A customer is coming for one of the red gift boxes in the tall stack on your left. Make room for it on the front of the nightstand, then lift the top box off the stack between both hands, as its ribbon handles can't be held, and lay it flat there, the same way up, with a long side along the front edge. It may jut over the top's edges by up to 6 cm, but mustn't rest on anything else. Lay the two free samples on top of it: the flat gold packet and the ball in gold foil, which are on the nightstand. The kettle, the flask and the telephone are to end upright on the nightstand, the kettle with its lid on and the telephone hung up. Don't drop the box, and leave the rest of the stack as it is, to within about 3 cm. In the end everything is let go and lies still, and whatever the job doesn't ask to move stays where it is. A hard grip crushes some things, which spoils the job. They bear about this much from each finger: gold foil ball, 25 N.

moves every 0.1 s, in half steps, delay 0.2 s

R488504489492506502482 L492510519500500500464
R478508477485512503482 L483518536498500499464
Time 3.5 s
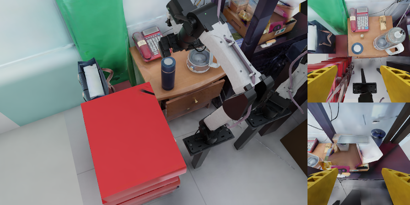C560 R657651456468555577591497540094 L516651395482589543592501538094

R462512461477518506491 L476532557498498499482
R451502448473524504500 L476540566496498498500
R446498439472528501500 L480542567
R449502439472530501500 L481544565496496498500
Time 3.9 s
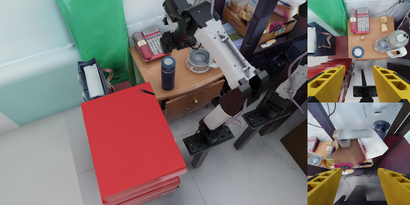C560 R652655451470563571594506535077 L512655403482589542592501538058

R454510437470532500500 L481548565496496498500
R459514437470532500500 L484550564496496498500
R462514436473532499500 L487554563495496497500
R463514434475532496500 L489554562495496497500
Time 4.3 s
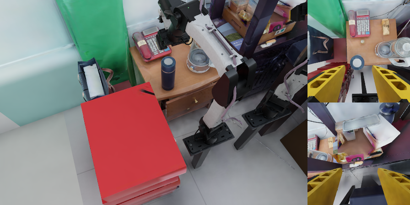C560 R643657441477574563597511522077 L508663414483590541592500539058

R464514433478530495500 L490558561496496498500
R464514431479530493500 L491558559496496498500
R469514431481528492500 L496564554495496497500
R468514433484528491500 L497568553493496496500
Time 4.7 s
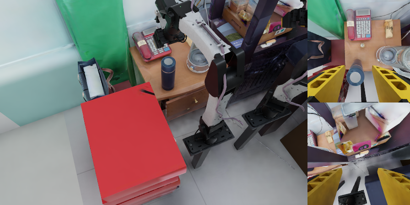C560 R635660431485583554599512509077 L506672424483591539592500540058

R470514434487524491500 L499572549493496496500
R470516434490522490500 L498574546493496496500
R468516437494518490500 L500576543492496498500
R464514440497514489500 L502578539490498497500
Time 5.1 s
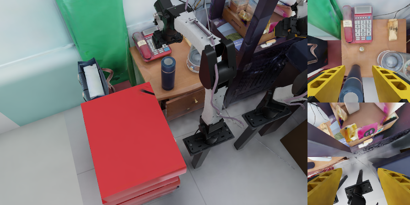C560 R627664420492588547600509501077 L504683432485592536591499541058

R459512446502508492500 L503582536488498496500
R458510452506502494500 L503582533488498496500
R451508460508494498500 L503584529488498496500
R447506467511488501500 L503584524490498497500
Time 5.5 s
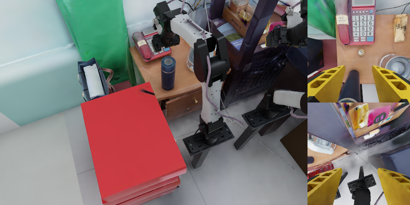C560 R617667410493589546600505505077 L504695438487594530591499542058

R469500481509496500500 L503556515492498498500
R472498489508496502500 L507554508490498497500
R469494495509492505500 L506550510492500498500
R463492494511488506500 L506554510492500498500
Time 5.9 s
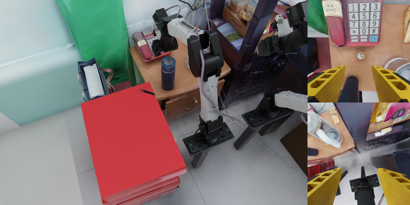C560 R609668405488587547599505516077 L504706440489596525591500542058

R479490498511494506500 L506542510
R482490499509498505500 L506536506494500499500
R483490502509498505500 L506532506
R481490501509496505500 L506534506496500500500
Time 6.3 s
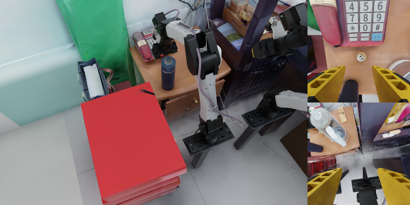C560 R603668403481586547597507524077 L504712440490597522591500542058

R485490503509496505500 L507534504
R486490501507496504500 L507532504494500499500
R486488501507496504500 L507532504
R486488501507496504500 L507530504
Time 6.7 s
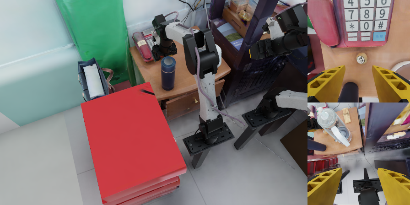C560 R600667402477585547595509529077 L503716441490597521591500542058

R486488504509498505500 L506526506496500500500
R493490505508500502500 L507520504
R499492506506502501500 L507516504
R502492505506504501500 L506508506
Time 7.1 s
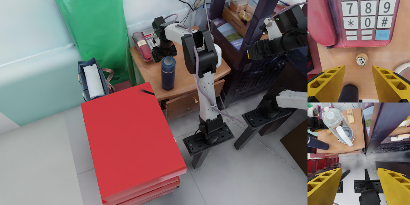C560 R597667402474584547594510533077 L503719440491598519591500542058

R502492505506504501500 L508506506
R502492505506504501500 L508506506
R503492506506504501500 L506506506
R502492505506504501500 L500502504
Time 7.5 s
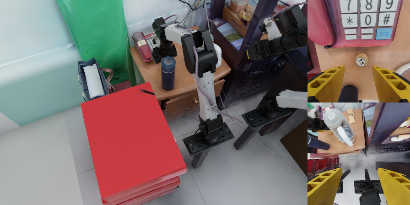C560 R597667402475584548594510533077 L504720441491598518591500542058

R503494504 L498500504
L497498505
L498496504
L497496505
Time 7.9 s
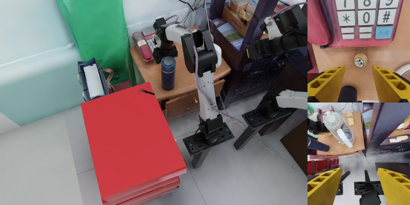C560 R597666403475583550594509531077 L505720441491598517591501542058

L497496505
L498496504
L499496502
hold
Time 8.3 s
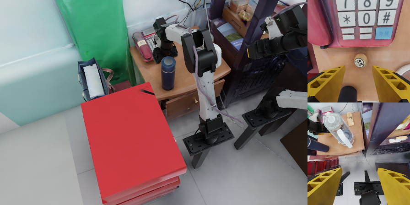C560 R597666403475583551595509531077 L504720441491598517591501542058

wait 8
R488496505498498504500 L502518505502500501495
R476490510499498506500 L503538511502502501495
R464484517500498509500 L507554504498502499495
R456478519499498511500 L515568490493502496495
R452472522501498512500 L518560480489502494495
